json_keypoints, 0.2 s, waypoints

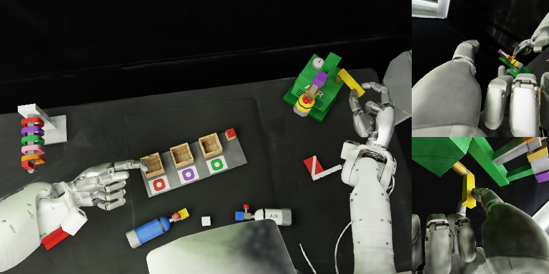R 523 -438 162, 95 33 -1, -33 95 0, 18, tips -49 -81 197, -47 -107 196, -27 -76 100, -7 -79 93, 14 -82 85. L 385 144 230, -23 -86 46, 31 -52 -80, 57, tips -52 63 198, -51 130 199, -26 77 98, -6 78 94, 16 80 88. Camera 170 25 1028, 32 -6 -94, -18 -98 0
{"right": {"points": [409.4, -476.7, 163.1, 529.1, -455.8, 162.4, 516.7, -419.6, 162.5], "thumb": [-49.2, -81.3, 196.7], "index": [-46.9, -106.8, 196.5], "middle": [-27.4, -76.1, 99.8], "ring": [-7.0, -78.7, 92.6], "little": [13.9, -82.0, 84.6]}, "left": {"points": [412.8, 246.2, 174.2, 397.0, 123.8, 199.1, 373.6, 163.3, 260.5], "thumb": [-51.8, 62.8, 198.1], "index": [-50.9, 129.8, 198.6], "middle": [-25.8, 77.2, 98.5], "ring": [-5.5, 78.3, 94.0], "little": [15.9, 80.4, 88.2]}}

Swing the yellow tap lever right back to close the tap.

{"right": {"points": [412.4, -483.8, 164.3, 531.9, -461.2, 163.6, 518.5, -424.4, 163.6]}, "left": {"points": [412.9, 246.3, 174.4, 397.5, 123.2, 198.3, 373.4, 163.7, 261.3], "thumb": [-51.7, 63.0, 198.1], "index": [-50.6, 129.2, 198.5]}}
